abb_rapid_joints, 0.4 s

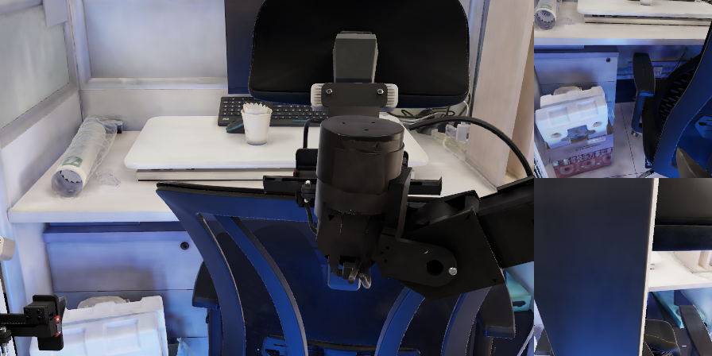R joints 69 69 41 32 75 -4, 261 -97 301, 99 -11 -1, -11 -99 2, 38. L joints 1 4 2 -10 10 -3, 237 277 129, 96 -16 -22, -14 -99 10, 88. Camera -321 -18 510, 93 2 -37, 2 -100 0
T_ROB_R: MoveAbsJ [69.4,69.0,40.7,32.0,75.2,-4.1], vmax, fine, tool0;
T_ROB_R: g_MoveTo 37.5;
T_ROB_L: MoveAbsJ [1.3,3.9,2.3,-10.0,9.6,-3.2], vmax, fine, tool0;
T_ROB_L: g_MoveTo 87.7;

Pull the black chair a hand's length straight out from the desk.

T_ROB_R: MoveAbsJ [72.2,66.8,40.0,31.3,74.8,-5.3], vmax, fine, tool0;
T_ROB_R: g_MoveTo 87.8;
